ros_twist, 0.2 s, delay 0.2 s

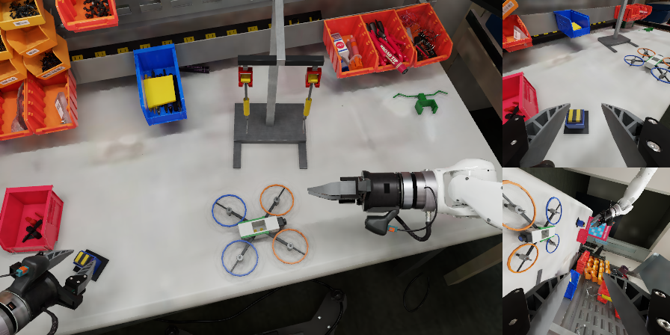R 390 -108 198, 28 95 -17, -25 24 94, 49. L 377 375 106, 61 -49 -63, -62 -78 1, 48. Camera 85 87 916, 46 -10 -88, -22 -98 0

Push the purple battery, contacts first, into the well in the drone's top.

right_twist: {linear: {x: 0.000, y: 0.000, z: 0.000}, angular: {x: 0.00, y: 0.00, z: 0.00}}
right_gripper: {position: 0.050}
left_twist: {linear: {x: -0.015, y: 0.034, z: -0.018}, angular: {x: 0.06, y: 0.10, z: 0.00}}
left_gripper: {position: 0.049}
